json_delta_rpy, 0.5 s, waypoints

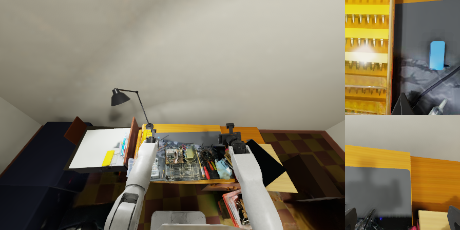R 590 -314 229, 77 -13 -63, 0 -98 19, 89. L 630 219 28, 46 6 -89, 0 -100 -7, 0. Base. Camera 159 60 966, 63 0 -77, 1 -100 0

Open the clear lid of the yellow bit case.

{"left": {"position": {"x": 2.0, "y": 4.0, "z": -6.0}, "rotation": {"roll": -0.4, "pitch": 0.0, "yaw": -0.2}}, "base": {"forward": -1.1, "left": 0.0, "turn_left": 0.0}}
